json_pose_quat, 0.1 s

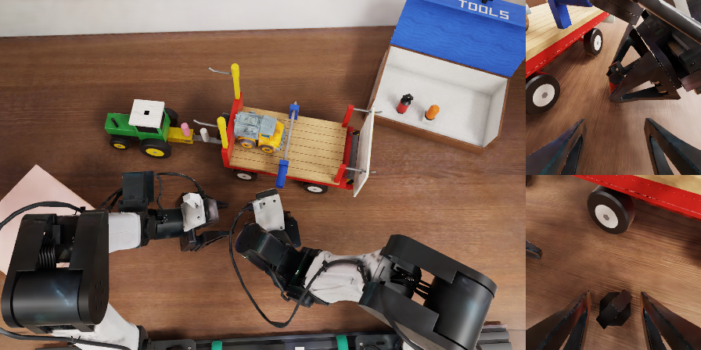R 267 16 25, 73 21 -65, 27 -96 -1, 47. L 258 92 47, 14 -90 -41, -99 -15 0, 56. Camera 23 28 898, 36 -2 -93, -4 -100 0
{"right": {"position": [0.267, 0.016, 0.025], "rotation": [0.060, -0.901, -0.122, -0.411], "gripper": 0.047}, "left": {"position": [0.258, 0.092, 0.047], "rotation": [0.354, 0.637, -0.546, 0.414], "gripper": 0.056}}

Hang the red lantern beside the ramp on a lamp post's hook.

{"right": {"position": [0.261, 0.014, 0.032], "rotation": [0.059, -0.902, -0.121, -0.411], "gripper": 0.048}, "left": {"rotation": [0.355, 0.636, -0.546, 0.414]}}
